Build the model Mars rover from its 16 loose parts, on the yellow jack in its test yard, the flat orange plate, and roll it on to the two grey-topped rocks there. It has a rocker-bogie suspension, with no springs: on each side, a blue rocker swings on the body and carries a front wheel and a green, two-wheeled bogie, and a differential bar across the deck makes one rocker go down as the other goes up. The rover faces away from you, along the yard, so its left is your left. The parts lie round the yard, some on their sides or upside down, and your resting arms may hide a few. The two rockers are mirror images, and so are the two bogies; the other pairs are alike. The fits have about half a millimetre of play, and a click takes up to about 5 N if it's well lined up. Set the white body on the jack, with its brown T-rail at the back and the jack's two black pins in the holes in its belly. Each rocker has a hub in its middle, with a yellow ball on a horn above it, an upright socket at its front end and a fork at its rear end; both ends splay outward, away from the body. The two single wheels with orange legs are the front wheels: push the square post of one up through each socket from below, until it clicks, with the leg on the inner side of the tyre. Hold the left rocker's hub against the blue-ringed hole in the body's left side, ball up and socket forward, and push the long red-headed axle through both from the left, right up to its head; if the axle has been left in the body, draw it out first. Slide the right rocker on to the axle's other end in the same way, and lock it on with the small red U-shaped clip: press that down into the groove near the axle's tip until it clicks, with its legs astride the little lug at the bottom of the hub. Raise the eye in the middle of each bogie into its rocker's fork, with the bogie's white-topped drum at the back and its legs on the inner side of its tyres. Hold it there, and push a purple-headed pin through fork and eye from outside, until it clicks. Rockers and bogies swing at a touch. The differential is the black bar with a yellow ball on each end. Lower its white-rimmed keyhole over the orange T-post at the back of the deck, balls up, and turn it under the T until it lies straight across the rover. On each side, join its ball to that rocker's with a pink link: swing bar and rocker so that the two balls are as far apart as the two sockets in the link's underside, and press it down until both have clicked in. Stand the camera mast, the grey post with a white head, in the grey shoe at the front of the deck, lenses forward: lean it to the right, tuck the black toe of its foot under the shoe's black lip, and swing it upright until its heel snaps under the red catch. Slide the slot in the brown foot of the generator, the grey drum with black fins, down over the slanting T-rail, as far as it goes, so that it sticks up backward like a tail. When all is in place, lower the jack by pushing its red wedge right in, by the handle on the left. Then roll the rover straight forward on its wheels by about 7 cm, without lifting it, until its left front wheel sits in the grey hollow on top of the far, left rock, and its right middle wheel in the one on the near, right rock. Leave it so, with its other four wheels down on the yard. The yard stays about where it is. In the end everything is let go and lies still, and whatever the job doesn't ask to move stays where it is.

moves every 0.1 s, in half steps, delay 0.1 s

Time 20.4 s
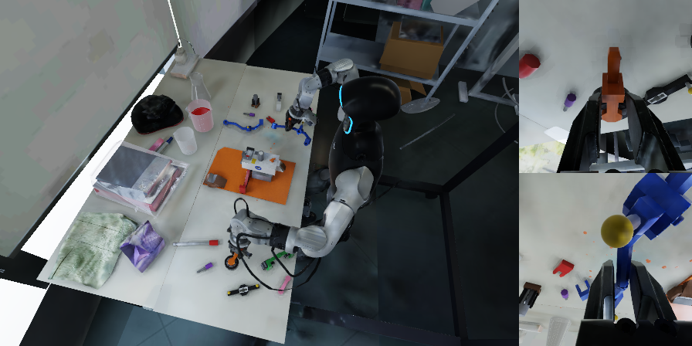C558 R526713438474596506493505400010e573652456 L482711307482596478580501440017e532659302

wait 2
R477466469475512501491 L505452509519504507490
R455430436451522502491 L513404517537506514490
R442410413434530500491 L521390559547508518490
R447410407429532497491 L525406603549512517490
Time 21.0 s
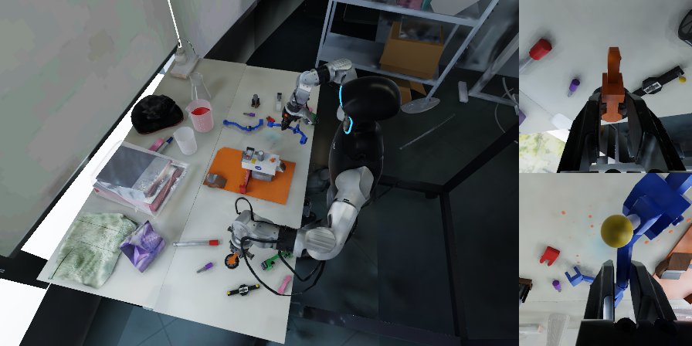C558 R519704432471595493486488402010e571652456 L483700307477597489580512441017e536654299

R450410410427534492491 L530426627546512514490
R445406416424538490491 L535432629544510515490
R442400421424540488491 L534444636541508511490
R439398426423540486491 L535452638536506510490
